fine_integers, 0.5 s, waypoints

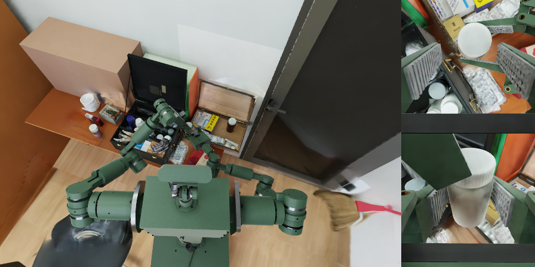R 543 35 150, 76 44 -47, 50 -87 0, 44. L 535 54 197, 24 -28 -93, -77 -64 0, 65. Camera -178 -44 1395, 48 0 -88, 3 -100 2
54291,3500,14996,-23992,-6406,-14424,4439,53496,5361,19739,26624,-12402,5165,6491

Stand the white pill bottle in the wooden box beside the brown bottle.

53671,-11523,12534,-24019,-6417,-14423,3653,53178,17340,20284,27046,-10518,7216,6484
